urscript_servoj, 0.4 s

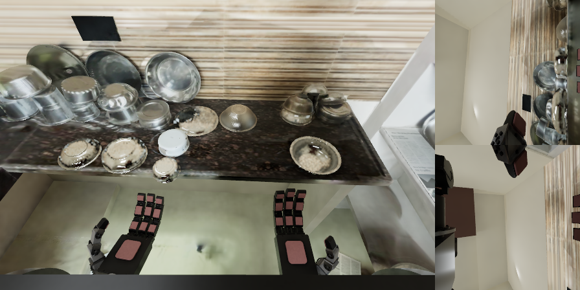R joints 87 -84 -138 -57 58 -61 140, 328 -287 62, 53 -75 40, 65 66 38, 110, tips -34 85 168, 48 203 221, 45 230 197, 44 249 165. L joints 118 88 99 92 -43 2 45, 376 318 50, 72 68 13, -69 72 1, 117, tips -33 -91 164, 57 -218 211, 52 -243 185, 48 -261 153. Torso joints 76. Base. Camera 110 1 685, 66 1 -75, 0 -100 -1
servoj([1.5200, -1.4661, -2.4050, -1.0006, 1.0113, -1.0640, 2.4391]) # right
rq_move(15) # right
set_thumb([-0.034, 0.085, 0.168]) # right
set_index([0.048, 0.203, 0.221]) # right
set_middle([0.045, 0.230, 0.197]) # right
set_ring([0.044, 0.249, 0.165]) # right
servoj([2.0511, 1.5370, 1.7204, 1.6113, -0.7576, 0.0270, 0.7926]) # left
rq_move(10) # left
set_thumb([-0.033, -0.091, 0.164]) # left
set_index([0.057, -0.218, 0.211]) # left
set_middle([0.052, -0.243, 0.185]) # left
set_ring([0.048, -0.261, 0.153]) # left
set_torso([0.076])
set_base([0.000, 0.000, 0.0000])

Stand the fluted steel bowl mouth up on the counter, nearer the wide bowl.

rq_move(14) # right
set_middle([0.044, 0.230, 0.197]) # right
set_index([0.058, -0.218, 0.211]) # left
set_middle([0.052, -0.242, 0.184]) # left
set_ring([0.049, -0.261, 0.153]) # left
set_base([0.001, 0.020, 0.0000])
